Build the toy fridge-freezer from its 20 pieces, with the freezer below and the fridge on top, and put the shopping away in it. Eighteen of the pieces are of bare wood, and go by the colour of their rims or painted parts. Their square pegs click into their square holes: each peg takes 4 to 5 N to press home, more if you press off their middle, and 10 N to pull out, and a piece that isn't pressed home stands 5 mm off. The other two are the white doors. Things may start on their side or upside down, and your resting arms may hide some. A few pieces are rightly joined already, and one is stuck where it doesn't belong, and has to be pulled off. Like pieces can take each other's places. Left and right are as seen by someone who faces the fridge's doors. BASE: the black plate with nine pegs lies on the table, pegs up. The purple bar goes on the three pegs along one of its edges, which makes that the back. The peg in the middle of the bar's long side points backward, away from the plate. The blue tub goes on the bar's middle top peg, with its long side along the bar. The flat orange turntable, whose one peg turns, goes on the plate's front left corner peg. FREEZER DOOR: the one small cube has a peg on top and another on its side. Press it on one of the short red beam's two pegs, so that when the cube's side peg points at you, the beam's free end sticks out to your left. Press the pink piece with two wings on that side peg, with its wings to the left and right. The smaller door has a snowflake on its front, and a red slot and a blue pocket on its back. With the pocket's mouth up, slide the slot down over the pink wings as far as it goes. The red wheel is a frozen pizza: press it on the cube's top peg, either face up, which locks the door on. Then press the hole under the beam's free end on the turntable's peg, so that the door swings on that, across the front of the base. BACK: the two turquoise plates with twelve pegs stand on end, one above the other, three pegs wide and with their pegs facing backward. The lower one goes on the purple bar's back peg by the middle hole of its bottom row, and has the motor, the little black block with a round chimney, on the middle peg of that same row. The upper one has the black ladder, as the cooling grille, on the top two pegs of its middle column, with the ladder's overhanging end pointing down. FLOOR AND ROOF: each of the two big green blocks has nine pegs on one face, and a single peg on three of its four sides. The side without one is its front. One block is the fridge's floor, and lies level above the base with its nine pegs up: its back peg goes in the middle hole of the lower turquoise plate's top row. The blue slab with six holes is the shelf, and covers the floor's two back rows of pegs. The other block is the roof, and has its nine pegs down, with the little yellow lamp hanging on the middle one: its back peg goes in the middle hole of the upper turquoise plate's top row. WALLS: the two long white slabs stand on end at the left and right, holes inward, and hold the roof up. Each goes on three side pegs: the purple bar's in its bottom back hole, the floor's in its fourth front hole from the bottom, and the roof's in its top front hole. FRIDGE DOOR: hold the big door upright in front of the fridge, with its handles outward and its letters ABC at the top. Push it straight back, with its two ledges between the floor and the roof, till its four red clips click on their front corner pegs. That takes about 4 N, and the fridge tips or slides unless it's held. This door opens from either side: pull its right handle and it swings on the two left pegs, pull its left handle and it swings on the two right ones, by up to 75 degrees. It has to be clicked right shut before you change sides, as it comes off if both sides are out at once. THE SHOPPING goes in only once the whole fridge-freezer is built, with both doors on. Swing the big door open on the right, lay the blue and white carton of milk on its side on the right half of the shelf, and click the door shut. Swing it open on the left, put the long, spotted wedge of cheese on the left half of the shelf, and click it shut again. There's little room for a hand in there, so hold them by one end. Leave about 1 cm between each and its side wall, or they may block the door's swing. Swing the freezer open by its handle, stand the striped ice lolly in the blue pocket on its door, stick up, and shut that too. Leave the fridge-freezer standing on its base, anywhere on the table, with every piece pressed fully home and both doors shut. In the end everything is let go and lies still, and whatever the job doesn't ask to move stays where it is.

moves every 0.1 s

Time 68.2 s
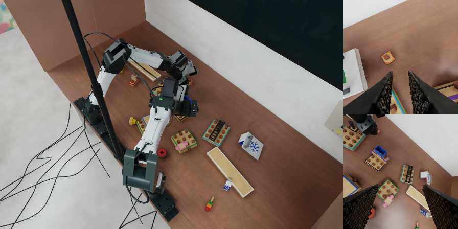C554 R518709411549573548587462468091 L520752489551583524530509405033

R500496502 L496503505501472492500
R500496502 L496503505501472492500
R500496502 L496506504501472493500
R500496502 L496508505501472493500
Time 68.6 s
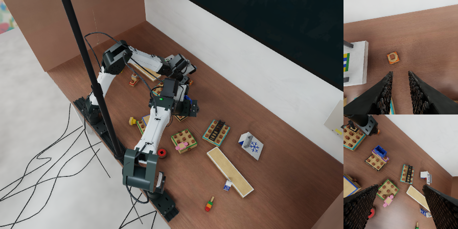C554 R518709411549573548587462468091 L521752491550577540557506418033

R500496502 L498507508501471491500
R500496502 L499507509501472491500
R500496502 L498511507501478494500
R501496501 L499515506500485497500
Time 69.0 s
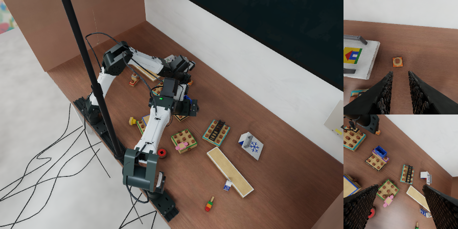C554 R518709411549573548587462468091 L522749494547572551573501432033

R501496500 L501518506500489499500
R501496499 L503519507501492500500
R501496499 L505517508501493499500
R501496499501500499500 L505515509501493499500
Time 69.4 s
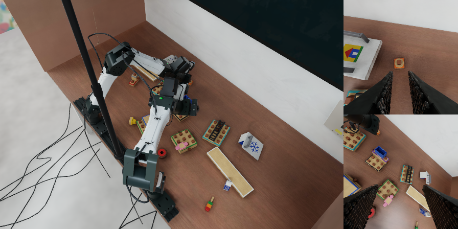C554 R518708411549573548587462468091 L522751496545571554578499437033

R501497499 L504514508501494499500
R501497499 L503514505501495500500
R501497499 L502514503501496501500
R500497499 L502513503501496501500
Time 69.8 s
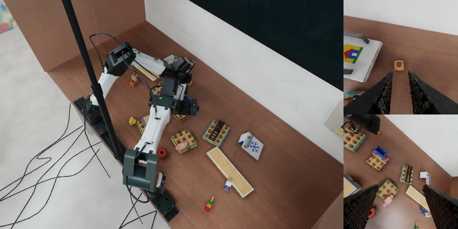C554 R518708411549573548587462468091 L523751497545570556579498439033

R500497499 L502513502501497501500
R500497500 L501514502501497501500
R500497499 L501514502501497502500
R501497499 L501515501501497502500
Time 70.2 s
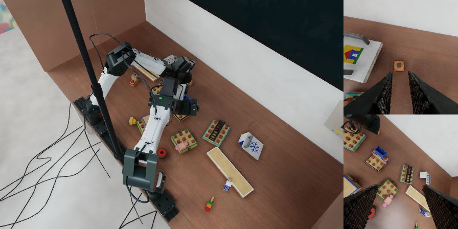C554 R518708411549573548587462468091 L523750497545569556579497439033

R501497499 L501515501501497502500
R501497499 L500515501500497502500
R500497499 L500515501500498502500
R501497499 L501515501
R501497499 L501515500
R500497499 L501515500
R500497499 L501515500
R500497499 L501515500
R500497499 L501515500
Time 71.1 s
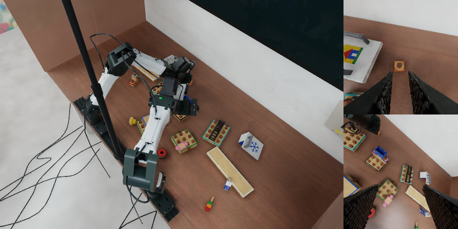C554 R518708411550573548587462468091 L523752497544570556580498440033

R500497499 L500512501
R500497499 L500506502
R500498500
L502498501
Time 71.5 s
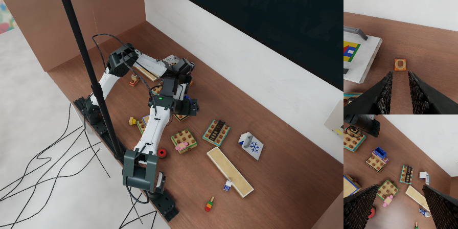C554 R518708411550572548587462468091 L523755497543571556580499440033

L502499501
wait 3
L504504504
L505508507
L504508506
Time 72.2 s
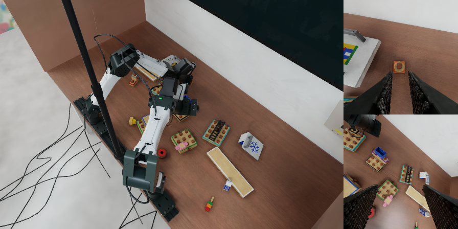C554 R518708411550572548587461468091 L524756498543570557581499441033

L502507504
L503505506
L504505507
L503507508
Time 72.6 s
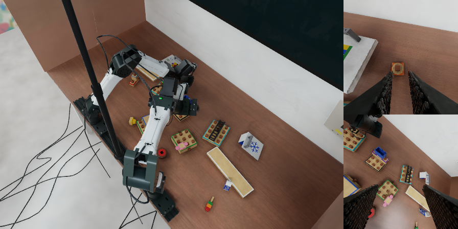C554 R518708411550572548587461468091 L526757499543570557581499441033

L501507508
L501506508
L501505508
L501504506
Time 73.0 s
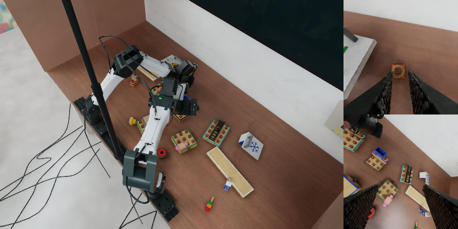C554 R518708411550572548587461468091 L527759501543570557581499442033

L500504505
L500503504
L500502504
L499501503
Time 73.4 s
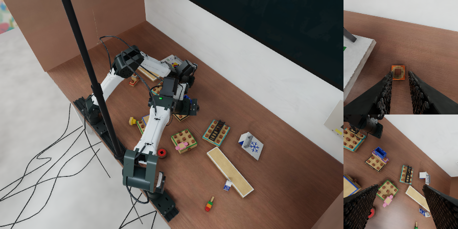C554 R518707411550572548587461468091 L527760501543570558581499442033

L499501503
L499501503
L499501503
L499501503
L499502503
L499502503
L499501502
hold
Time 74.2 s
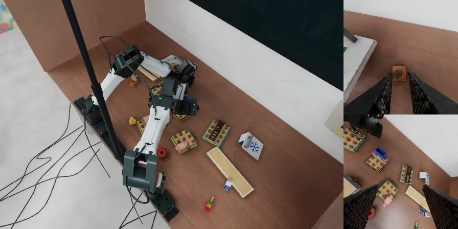C554 R518707411550572548587461468091 L527760502542570558581499442033

L500501500500501501467
L500501499500501501467
L500501499500501501489
L500502499500501501489
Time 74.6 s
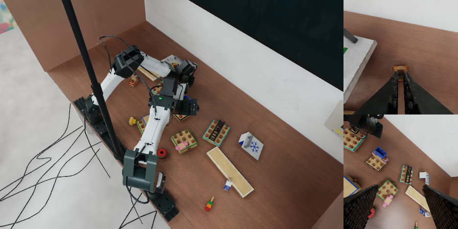C554 R518707411550572548587461468091 L527760502542570558582499442012

L500502499500501501489
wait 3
R499513501504494503500 L501489499500502500490
R498526503507488507500 L501476498
R493541501506482510500 L497469491
R488547503505478512500 L493463485500504499490
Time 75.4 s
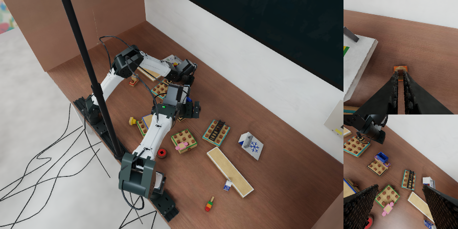C554 R520712413544567560590467471091 L526759501540572557581501442012

R484546506504476513500 L489458474501506497490
R482543506504477513500 L484460464501507497490
R482538506503479512500 L485468459500508498490
R482538505503479512500 L485474456500509498490
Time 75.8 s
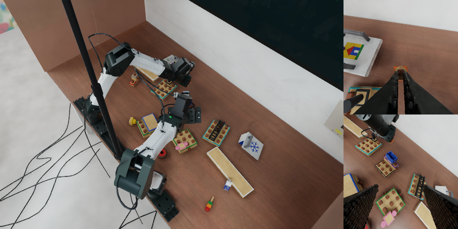C554 R519722416527564572596476485091 L521750493544571555578500438012

R483538505504480512500 L483478456500509498490
R483537503504481512500 L482479458500509498490
R481536503504480512500 L482479457500509498490
R482535502505480512500 L481481457500509498490
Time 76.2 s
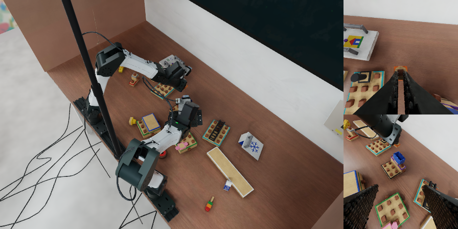C554 R518730419511560579599483499091 L515746480548571551573500431012

R482534501505481512500 L481483458500509498490
R481534500505481513500 L481486457500509498490
R480533501505480513500 L479488456500509498490
R480532500505481512500 L479490458500508498490
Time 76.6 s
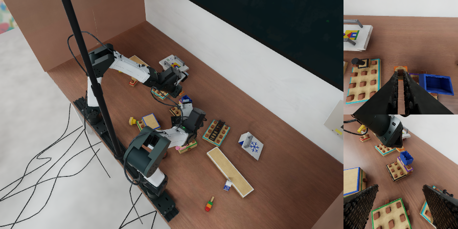C554 R517738422495554584599489513091 L510744467552571546566501425012

R481528499506482512500 L480493461500507497490
R483523499506484511500 L482496467500505497490
R484520498505485510500 L482499471500504498490
R485517497504487509500 L484499477500503498490
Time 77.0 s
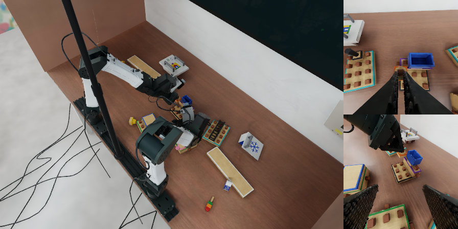C554 R515745424480549585596494526091 L506745457556571542560500420012

R488513497504489508500 L486497482
R490508497503492507500 L488495488
R492504497502494506500 L491497491
R494501497502496504500 L493500493
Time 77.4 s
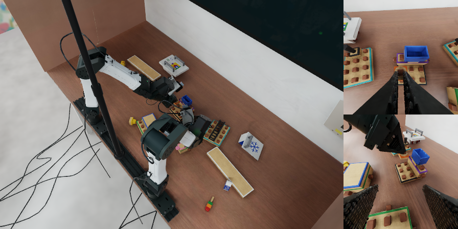C554 R513747424474546585595497531091 L505745453557571541558500419012

R496501497501497504500 L493503493
R497501497501497504500 L492505494500500499490
R497502497501498504500 L492508494
R497502497500498504500 L492510493
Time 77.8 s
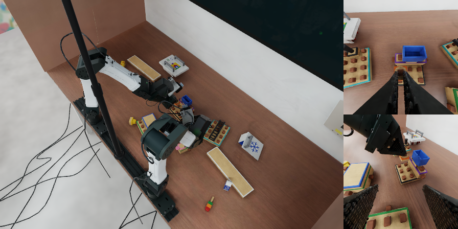C554 R513746424473545585595496532091 L505746452559569541558499419012

R497502497500498504500 L492509494
R497503497500498504500 L491510495
R497503497500498504500 L490509497
R497503497500498504500 L490508497
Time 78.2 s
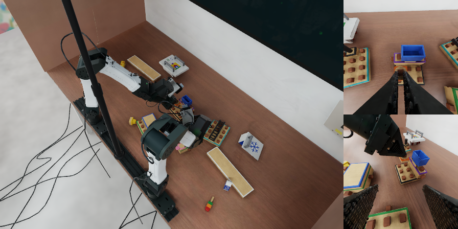C554 R513746424473545585595496532091 L505746452560569541558499418012

R497503497500498505500 L491508497
R496503497500498505500 L491507497
R497502498500498504500 L491507497
R497501498500499503500 L491507497
